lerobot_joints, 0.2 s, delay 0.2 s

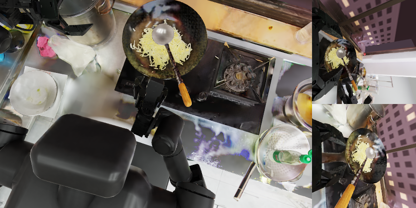R joints 4 -13 32 -142 -66 52 -78, 369 -23 305, 75 11 -66, -1 -98 -18, 71. L joints -5 62 9 -117 49 27 -48, 488 212 488, 47 -83 -29, -88 -46 -12, 94. Camera 140 -111 1114, 17 5 -98, 31 -95 0
{"right_j1.pos": 4.3, "right_j2.pos": -12.9, "right_j3.pos": 32.1, "right_j4.pos": -142.4, "right_j5.pos": -66.2, "right_j6.pos": 51.6, "right_j7.pos": -77.8, "right_grip.pos": 75, "left_j1.pos": -4.9, "left_j2.pos": 61.8, "left_j3.pos": 9.0, "left_j4.pos": -116.8, "left_j5.pos": 48.9, "left_j6.pos": 27.0, "left_j7.pos": -47.8, "left_grip.pos": 99}

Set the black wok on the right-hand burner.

{"right_j1.pos": 3.9, "right_j2.pos": -13.3, "right_j3.pos": 30.6, "right_j4.pos": -139.0, "right_j5.pos": -71.1, "right_j6.pos": 51.9, "right_j7.pos": -78.0, "right_grip.pos": 75, "left_j1.pos": -4.9, "left_j2.pos": 61.8, "left_j3.pos": 9.0, "left_j4.pos": -116.8, "left_j5.pos": 48.9, "left_j6.pos": 27.0, "left_j7.pos": -47.8, "left_grip.pos": 99}
